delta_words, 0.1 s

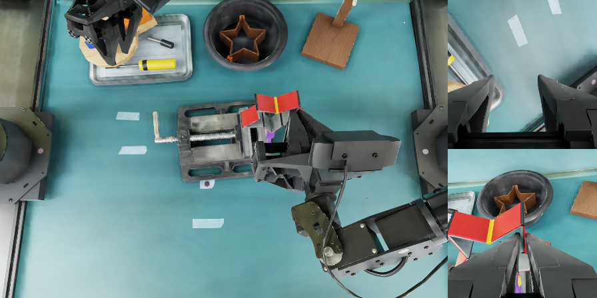R 95 455 157, -10 36 93, 99 15 5, 3. L -203 530 303, -9 89 -45, -38 -45 -81, 38. Camera 674, -2 97 23, 100 2 0

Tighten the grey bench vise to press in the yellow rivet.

R left 13 down 5 away 16 tipaway 6 ccw 1 close 3 L right 40 up 4 near 54 tipnear 13 ccw 15 tipleft 5 open 1
